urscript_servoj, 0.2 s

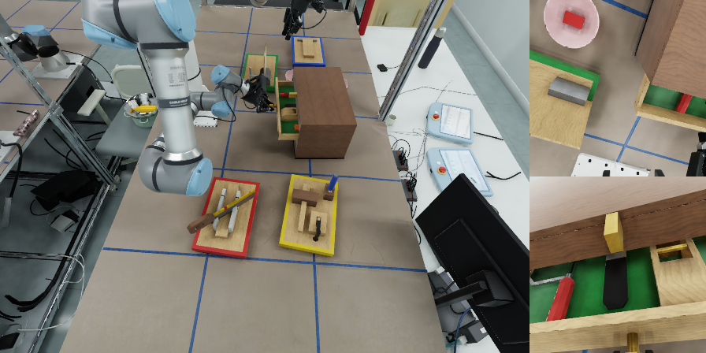R joints 12 -74 113 -62 57 78, 403 -127 143, 68 23 -69, 7 -96 -26, 25. L joints -53 -147 -101 -41 -145 -59, 455 104 363, -34 -14 -93, 34 -94 2, 42. Camera 415 -1131 1006, -2 57 -82, 100 5 1
servoj([0.2085, -1.2975, 1.9776, -1.0828, 1.0000, 1.3662]) # right
rq_move(182) # right
servoj([-0.9236, -2.5741, -1.7702, -0.7234, -2.5257, -1.0264]) # left
rq_move(134) # left

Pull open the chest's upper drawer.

servoj([0.1662, -1.3203, 2.0066, -1.1013, 0.9588, 1.3880]) # right
rq_move(255) # right
